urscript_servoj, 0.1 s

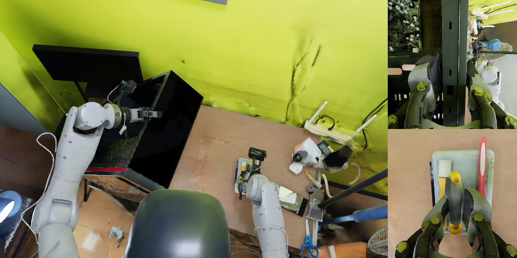R joints -75 -73 78 -90 -65 19 59, 486 -244 84, 54 6 -84, -11 -98 -14, 19. L joints 38 -60 -69 -80 2 17 -71, 567 142 390, 39 -74 -54, -14 -63 76, 28. Camera 70 -29 1368, 42 3 -91, 9 -100 1
servoj([-1.3009, -1.2658, 1.3580, -1.5757, -1.1379, 0.3292, 1.0211]) # right
rq_move(214) # right
servoj([0.6575, -1.0472, -1.2082, -1.3950, 0.0270, 0.2922, -1.2440]) # left
rq_move(196) # left

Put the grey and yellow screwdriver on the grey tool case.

servoj([-1.3038, -1.2675, 1.3624, -1.5523, -1.1307, 0.3179, 0.9978]) # right
rq_move(255) # right
servoj([0.6514, -1.0473, -1.2207, -1.4028, 0.0196, 0.2888, -1.2406]) # left
rq_move(255) # left
